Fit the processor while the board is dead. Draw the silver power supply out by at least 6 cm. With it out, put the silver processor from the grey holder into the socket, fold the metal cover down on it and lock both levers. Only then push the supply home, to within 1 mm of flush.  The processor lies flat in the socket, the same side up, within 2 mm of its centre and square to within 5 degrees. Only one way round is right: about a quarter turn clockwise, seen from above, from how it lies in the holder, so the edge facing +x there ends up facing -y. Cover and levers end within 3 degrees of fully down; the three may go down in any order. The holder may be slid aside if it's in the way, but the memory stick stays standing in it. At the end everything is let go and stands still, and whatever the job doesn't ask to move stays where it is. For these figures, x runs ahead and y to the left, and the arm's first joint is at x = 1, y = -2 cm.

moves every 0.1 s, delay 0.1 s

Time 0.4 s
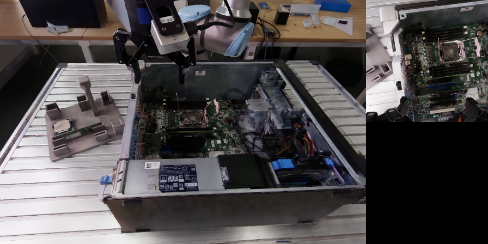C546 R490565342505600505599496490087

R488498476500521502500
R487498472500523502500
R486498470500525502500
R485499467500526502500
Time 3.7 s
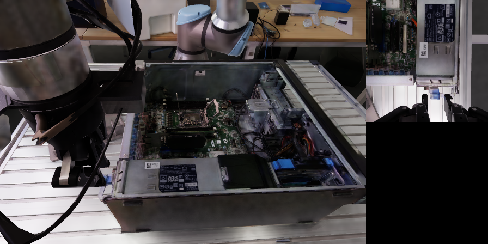C546 R470575294500600500507500400028

R500505500
R500505501
R501504501
R501504501
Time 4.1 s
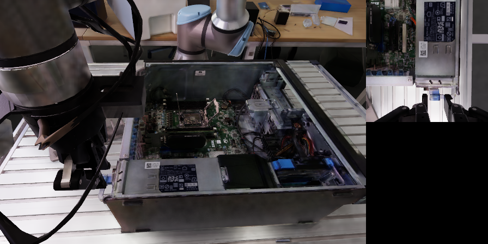C546 R470577294500600500507500400028

R500504500
R500505501
R500504501
R500504501
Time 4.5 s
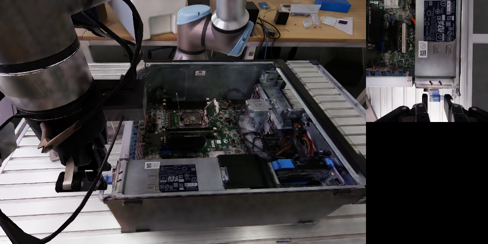C546 R470578294500600500507500400028

R500503500
R500504501
R500504501
R500504501
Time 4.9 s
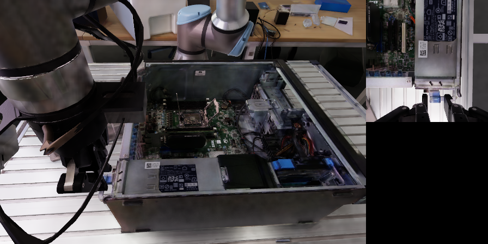C546 R470579294500600500507500400028

R500504500
R500503501
R500502501
hold
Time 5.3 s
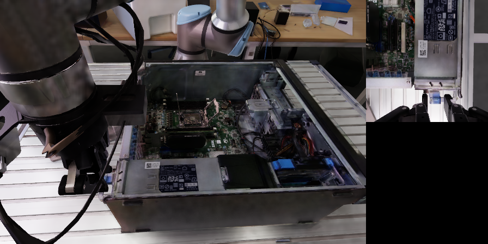C546 R470580294500600500507500400028

R500501501500500500480
R500501501500500500480
R500500500500500500482
R500500500500500500495
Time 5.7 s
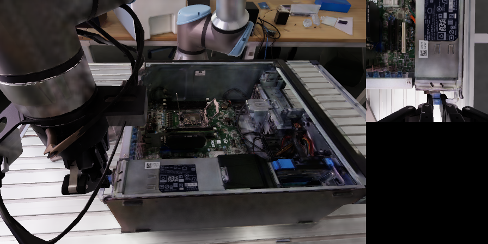C546 R470580294500600500507500400014

R500500500500500500495
R500500500500500500495
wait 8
R497500500
R494500500
R489500499
R485500499
R482500499
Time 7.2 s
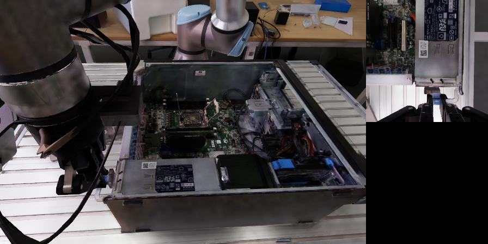C546 R468580294500600500507500400014

R487500499
R488500499
R487500499
R482500499
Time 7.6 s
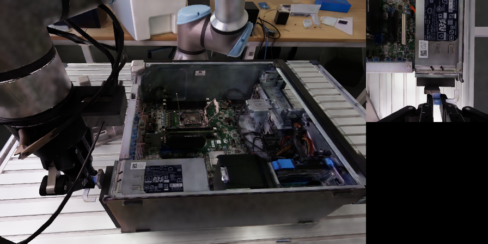C546 R463580294500600500507500400014

R485500499
R486500499
R485500499
R482500499
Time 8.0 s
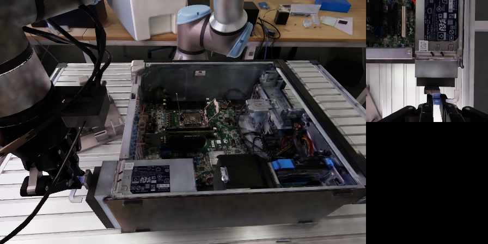C546 R457580293500600500507500400014

R487500499
R491500499
R493500499
R494500499500500500515
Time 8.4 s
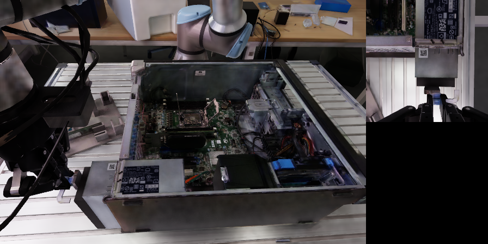C546 R453580293500600500507500400014

R497500500500500500515
R499500500500500500515
hold
hold
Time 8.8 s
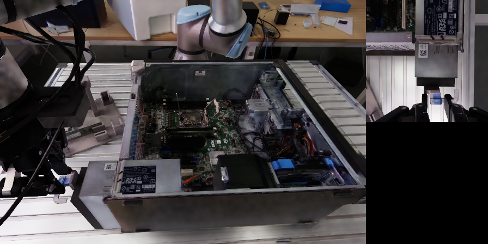C546 R453580293500600500507500400029

hold
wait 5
R500496500500500500528
R500493500500500500528
R496485500500500500526
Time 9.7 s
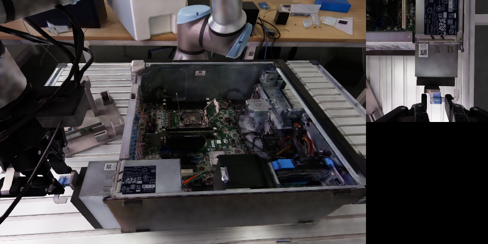C546 R453580293500600500507500400037

R492479499500500500513
R487474499
R485474499
R490483500
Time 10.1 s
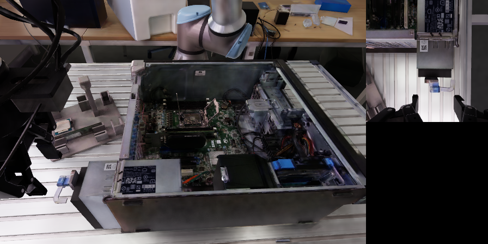C546 R449573293500600500507500400057

R496492500
hold
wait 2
R499500502500498500500
R496501504500496500500
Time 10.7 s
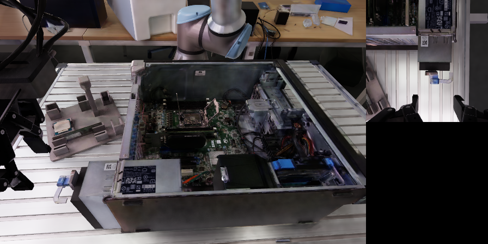C546 R447570292500600500507500400057

R493502506500493500500
R490503508499491500500
R488503510499489500500
R486503512499487500500
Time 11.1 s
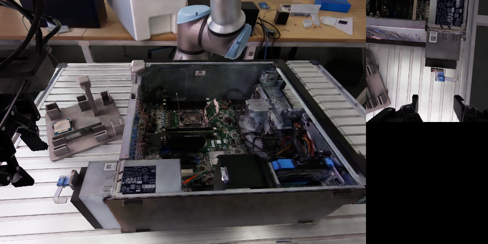C546 R445571295501600500517500401057

R485504514500486501500
R484505516500484501500
R482505518500483500500
R481505519500481500500
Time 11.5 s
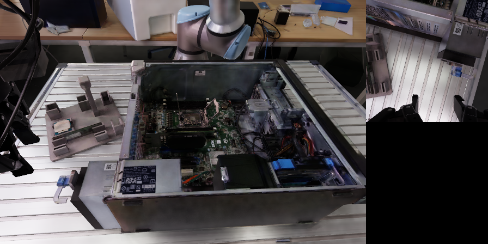C546 R440572300500600500535500406057

R480506520500480500500
R481507522500478500500
R480507524499477500500
R480507525499477500500
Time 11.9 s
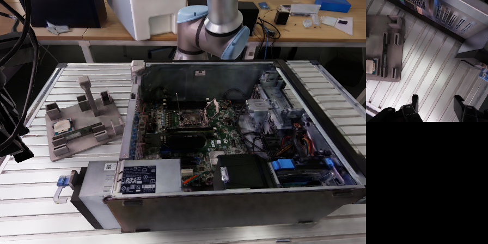C546 R432575308501600500558500419057

R480507525499476500500
R481508526500476500500
R482508527500475501500
R482508527500476501500
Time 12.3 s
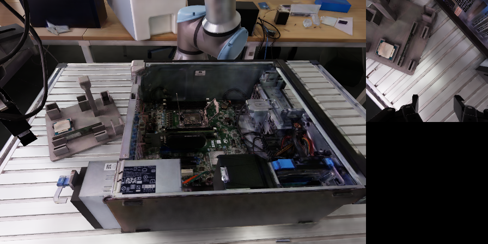C546 R425578317501600499580499441057

R482507528500475501500
R483508528500475500500
R484508528500475500500
R485508527500476500500
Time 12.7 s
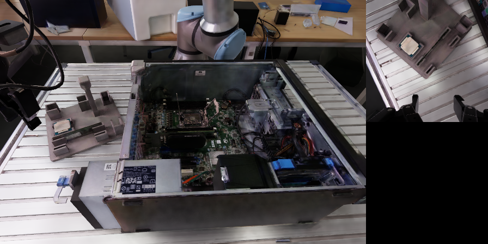C546 R419581327500600500595499469057

R487507527500477500500
R488507527500477500500
R489507526500478500500
R490507525500479501500
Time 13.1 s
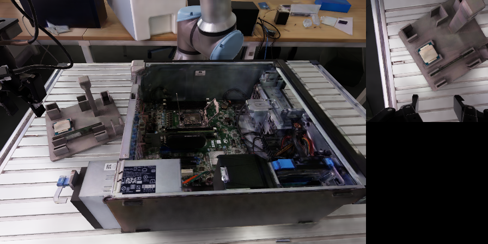C546 R414584338501600500600499503057

R491506523500480501500
R492506522500481500500
R492505521500483500500
R494505519500485500500
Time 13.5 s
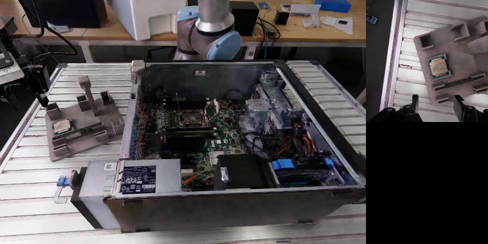C546 R411586345500600500597500524057

R495504517500486501500
R496504514500487500500
R496503512500489500500
R497502510500492500500
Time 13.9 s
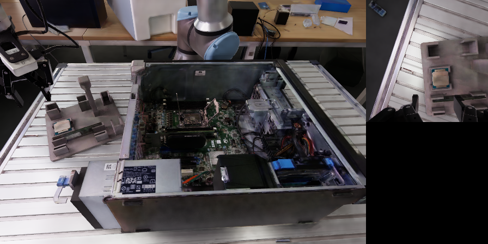C546 R409588352500600500590500543057

R498502508500495500500
R498501505500497500500
R499501502
hold
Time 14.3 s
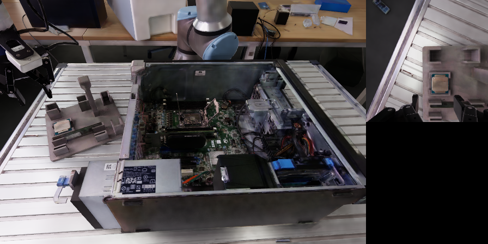C546 R408588354500600500588500547057

hold
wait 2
R501506500
R502511501
R503513501
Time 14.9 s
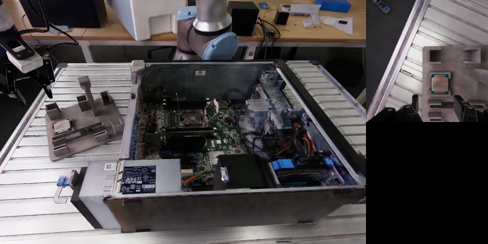C546 R409589354500600500588500547057

R503513501
R503515501
R503513501
R504514501
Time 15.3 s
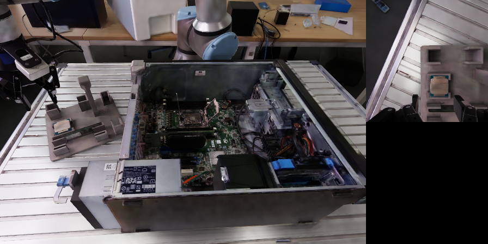C546 R409594354500600500588500547057

R504514501
R504514501
R503513501
R503515501
